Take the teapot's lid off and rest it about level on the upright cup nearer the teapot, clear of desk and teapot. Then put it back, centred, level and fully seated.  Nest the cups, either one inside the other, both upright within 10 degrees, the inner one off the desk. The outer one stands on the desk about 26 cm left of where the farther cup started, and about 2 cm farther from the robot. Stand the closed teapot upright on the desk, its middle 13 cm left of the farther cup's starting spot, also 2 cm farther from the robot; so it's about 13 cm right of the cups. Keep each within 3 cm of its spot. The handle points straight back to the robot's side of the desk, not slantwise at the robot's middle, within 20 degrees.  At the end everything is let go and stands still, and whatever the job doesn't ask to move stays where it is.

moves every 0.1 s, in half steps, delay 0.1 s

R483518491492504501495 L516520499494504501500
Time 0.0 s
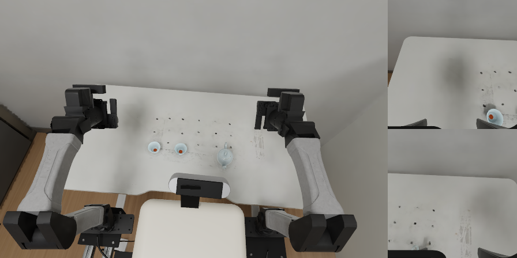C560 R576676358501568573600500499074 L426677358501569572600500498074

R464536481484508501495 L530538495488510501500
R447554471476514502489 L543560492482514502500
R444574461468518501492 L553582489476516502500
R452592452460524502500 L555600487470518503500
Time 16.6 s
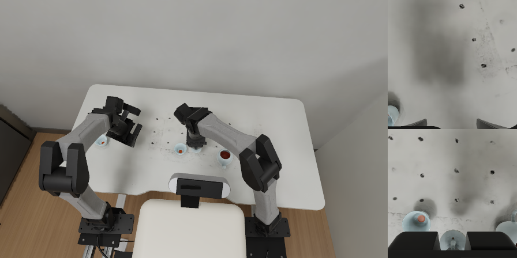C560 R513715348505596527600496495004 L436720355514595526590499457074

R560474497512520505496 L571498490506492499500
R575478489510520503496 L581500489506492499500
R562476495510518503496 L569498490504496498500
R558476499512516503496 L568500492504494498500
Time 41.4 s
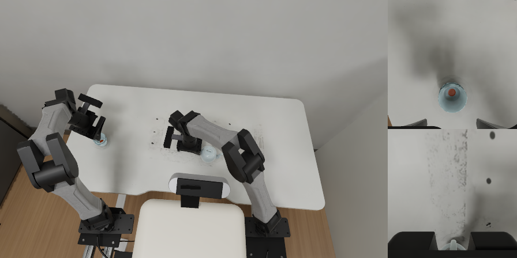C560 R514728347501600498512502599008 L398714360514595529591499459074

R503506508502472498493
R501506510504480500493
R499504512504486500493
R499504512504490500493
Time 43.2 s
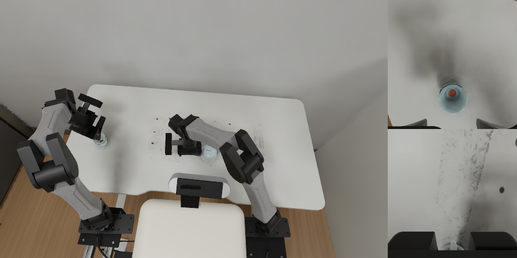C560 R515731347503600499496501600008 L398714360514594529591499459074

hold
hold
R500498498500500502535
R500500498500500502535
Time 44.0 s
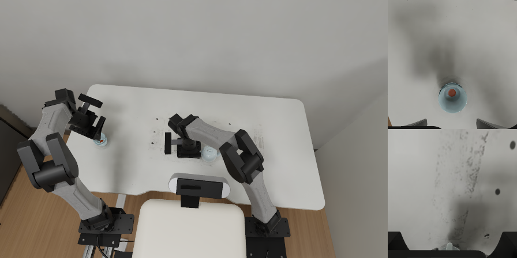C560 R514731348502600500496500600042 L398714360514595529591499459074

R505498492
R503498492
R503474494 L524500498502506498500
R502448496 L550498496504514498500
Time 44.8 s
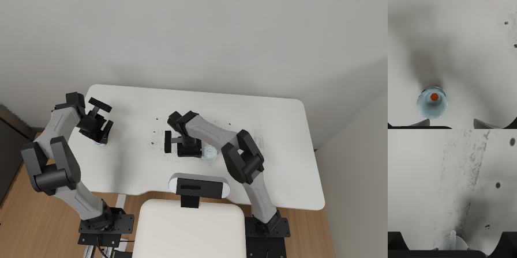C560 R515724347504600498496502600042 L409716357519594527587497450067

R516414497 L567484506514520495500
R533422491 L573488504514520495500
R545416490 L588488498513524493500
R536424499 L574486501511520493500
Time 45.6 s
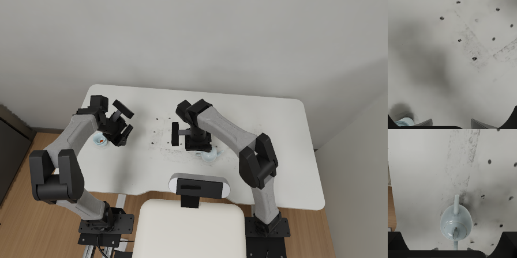C560 R526708345505600497497504600042 L431714356530591529572498431060

R557480505507498505500 L574486499511518491495
R557482507509496507500 L578486499511520491495
R572482502507496507500 L590486498511522491500
R557480505507498507500 L576486497509518491500
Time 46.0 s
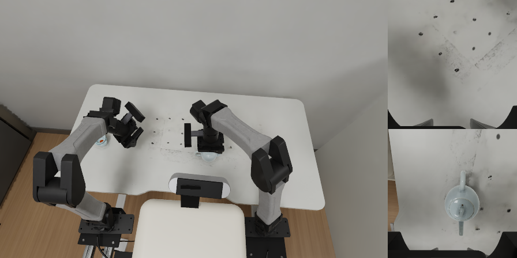C560 R537707343505600495497505600042 L443714354536589528564498423055

R553480507509496507500 L574484499509518489500
R557484505508494505500 L576484497509520489500
R572486500507496505500 L588484496509522489500
R559484505507498505500 L576486495507520489500
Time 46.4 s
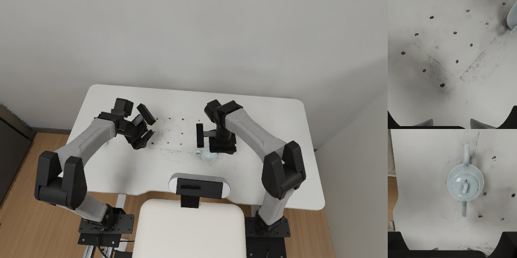C560 R548706342504600495498505600042 L454714353542587526555498416055

R557482507508496505500 L576488495507518489494
R559484505508494505500 L578490499507520489494
R572486498506494503500 L590490498507522489500
R558486503506496503500 L578492497503520490500
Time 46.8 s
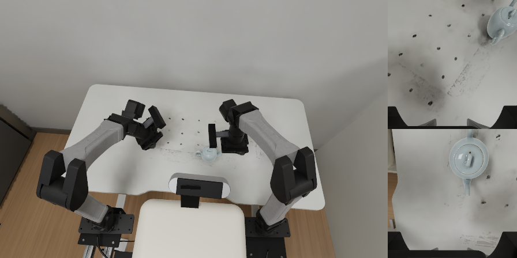C560 R559705341503600495498505600042 L466713352549584524545499411048

R556486503506494503500 L578492501503520490495
R560486501506494503500 L585486507505520488495
R574486495506494501500 L597482509507524487500
R560486501506496501500 L585482507507520487500
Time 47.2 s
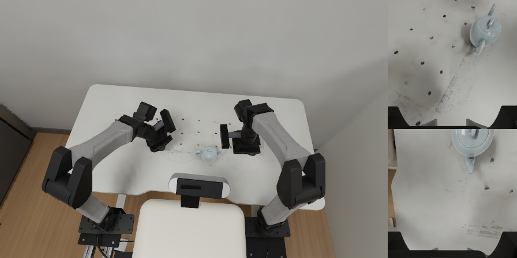C560 R570704340502600495498505600042 L477714350554582518535498406044

R544486502506494501500 L585484505505520488500
R536488503506492501500 L585486503505520488500
R542490498504494502500 L601486503505524486500
R536488499506496501500 L585486503505520488500
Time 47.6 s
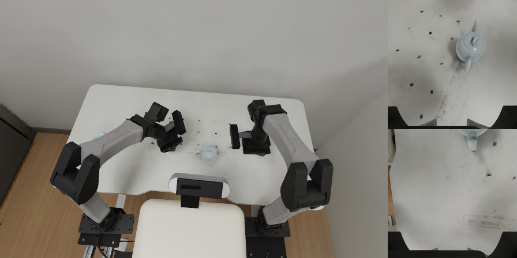C560 R578703340501600496498504600042 L489713349559580513524498403045

R518488500506496499500 L581488503503520488493
R504490502504496500500 L575490503503520488493
R500490502 L577494503503520488500
R500490502 L574494497503522490500
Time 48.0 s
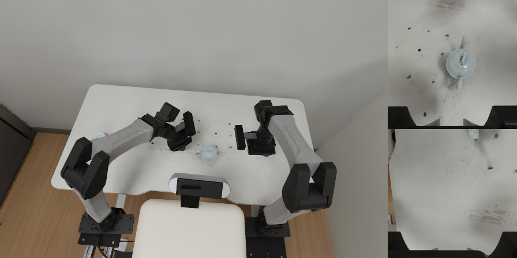C560 R581703339501600497497504600042 L499713348564577507515497401037

R500490502 L560494499503518490500
R500490502 L547498504505514492500
R500492502 L535504505505510493500
R500494502 L529510505504508496500
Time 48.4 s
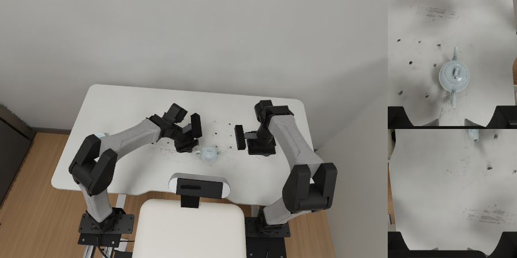C560 R581703340501600497496503600042 L506714347566575503508497400038

L526512504504506496500
L526514502504506496500
L524514502504506496500
L522520498502506498500
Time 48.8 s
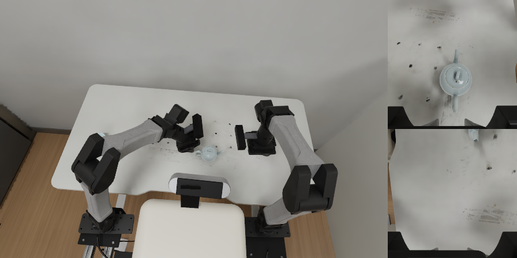C560 R581702340501600498496502600042 L508715348567574503507498400038

L516520495
L511518493
L509514491
L509512493
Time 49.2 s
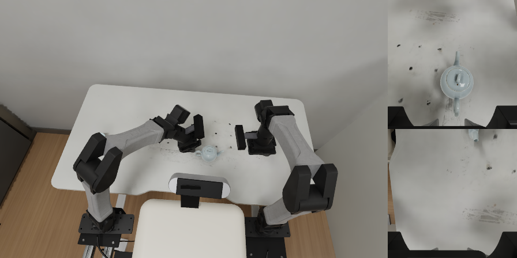C560 R581702339501600498496502600042 L509716349568573503506499400038

L509512493
L509512491
L507510493
L506506495
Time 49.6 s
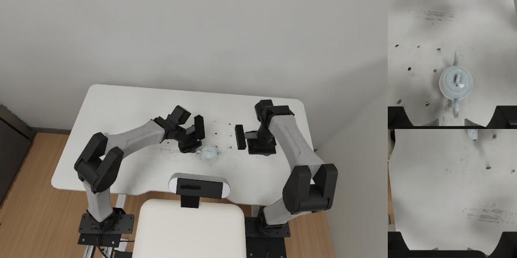C560 R581702340501600498496502600042 L510717348568573503505499400038

hold
hold
hold
L512514497500502500500
L524532494500504500500
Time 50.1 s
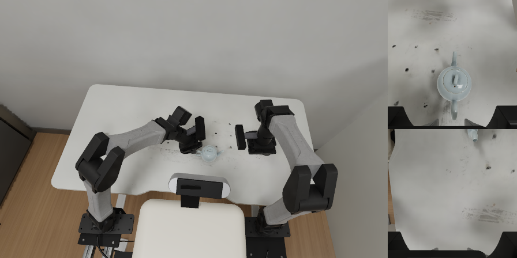C560 R581702340501600498496502600042 L510718348568573502504499400038

L529550491
L526560494
L518560498
L515554507
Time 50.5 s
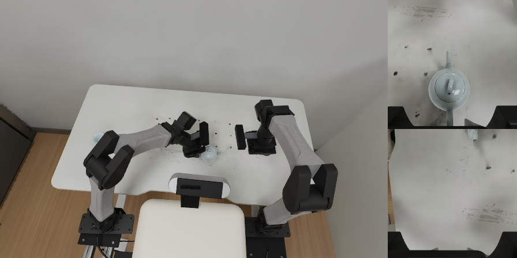C560 R581702340501600498496502600042 L514726346567574498500498400038

L511532509
L509512509
L505498510
L503494508
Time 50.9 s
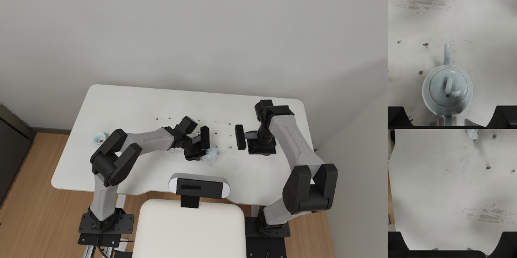C560 R581702340501600498496502600042 L516732346568573498500498400038

L501496506
L498498504
L496500502
hold
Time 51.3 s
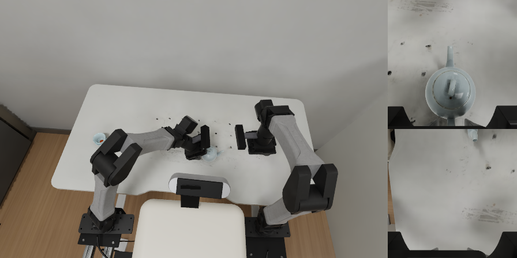C560 R581702340501600498496502600042 L516732346568573500501498400038

L498498500500500500462
L498498500500500500462
L498498500500500500476
L498498498498500500493
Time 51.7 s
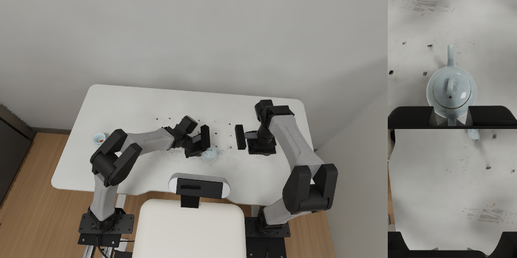C560 R581702340501600498496502600042 L516732347568573501502499400007

L500498498498502500493
L500498498498502500493
L498478498498494500493
L498458498498488500493
L468452501498472500493
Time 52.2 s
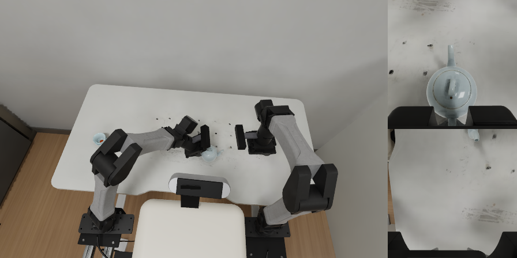C560 R581702340501600498496502600042 L516732347568574501503498400007

L442446505502460498493
L453448510506466495493
L452450526509464491493
L450454543513460489493
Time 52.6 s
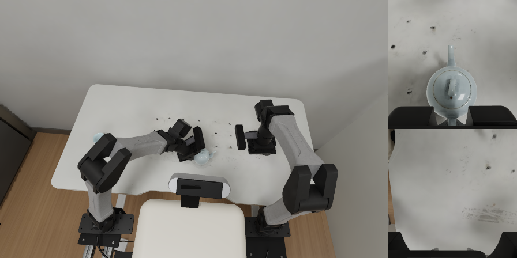C560 R581702340501600498496502600042 L506730342563578507518494402007

L449460539513462489493
L443460539515460489493
L446456543519458486493
L454454542519464486493
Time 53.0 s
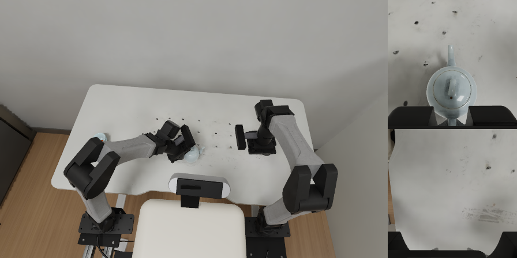C560 R581702340501600498496502600042 L494731342558579518536494407007

L448454545519460486493
L444456549519458486493
L450458545519464488493
L444458543519462490493
